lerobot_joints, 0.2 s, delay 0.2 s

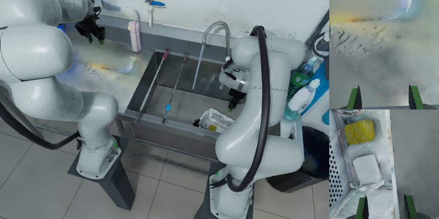R joints 8 48 -6 -115 17 153 -77, 524 -287 210, -16 6 -99, 90 -40 -17, 42. L joints 13 -31 10 -148 1 128 23, 397 459 642, 21 0 -98, -1 -100 0, 54. Camera -363 -107 1313, 56 16 -81, 28 -96 0
{"right_j1.pos": 8.4, "right_j2.pos": 48.2, "right_j3.pos": -6.0, "right_j4.pos": -114.7, "right_j5.pos": 17.1, "right_j6.pos": 152.9, "right_j7.pos": -77.4, "right_grip.pos": 48, "left_j1.pos": 13.3, "left_j2.pos": -30.8, "left_j3.pos": 9.6, "left_j4.pos": -148.4, "left_j5.pos": 0.9, "left_j6.pos": 128.4, "left_j7.pos": 22.6, "left_grip.pos": 61}

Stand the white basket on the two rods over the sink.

{"right_j1.pos": 7.5, "right_j2.pos": 51.9, "right_j3.pos": -5.0, "right_j4.pos": -112.1, "right_j5.pos": 16.9, "right_j6.pos": 154.6, "right_j7.pos": -80.2, "right_grip.pos": 48, "left_j1.pos": 13.3, "left_j2.pos": -30.8, "left_j3.pos": 9.6, "left_j4.pos": -148.4, "left_j5.pos": 0.9, "left_j6.pos": 128.4, "left_j7.pos": 22.2, "left_grip.pos": 62}
